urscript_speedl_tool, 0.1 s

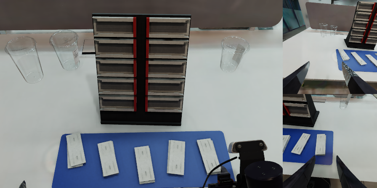R 221 631 294, -7 62 78, 100 0 9, 52. L -302 583 229, -3 23 97, 100 -5 4, 88. Camera 708, 0 77 64, 100 1 0

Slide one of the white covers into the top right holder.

speedl(in_tool([-0.008, -0.065, 0.083, 0.05, -0.45, -0.06]), a=5) # right
rq_move(104) # right
speedl(in_tool([0.000, 0.000, 0.000, 0.00, 0.00, 0.00]), a=5) # left
rq_move(0) # left
